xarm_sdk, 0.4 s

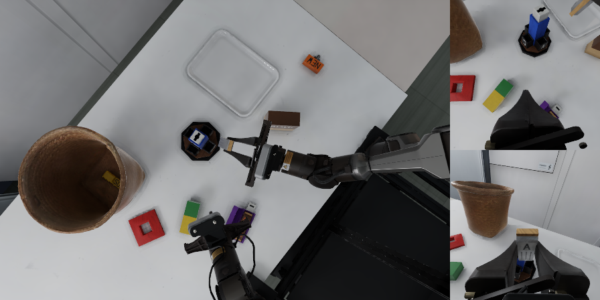R 363 -16 214, 91 37 -21, 40 -91 13, 26. L 287 154 172, 51 -26 -82, -47 -88 -1, 0. Camera 335 44 938, 5 -6 -100, -77 -64 0
right.set_servo_cartesian([362.9, -15.9, 214.5, 148.4, -75.7, 54.4])
right.set_gripper_position(220)
left.set_servo_cartesian([286.8, 154.1, 171.9, -179.1, -34.9, -28.7])
left.set_gripper_position(0)

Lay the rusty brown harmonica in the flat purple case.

right.set_servo_cartesian([392.5, -2.6, 166.3, 196.1, -66.9, -1.3])
right.set_gripper_position(0)
left.set_servo_cartesian([287.7, 156.1, 172.7, -179.0, -35.0, -28.2])
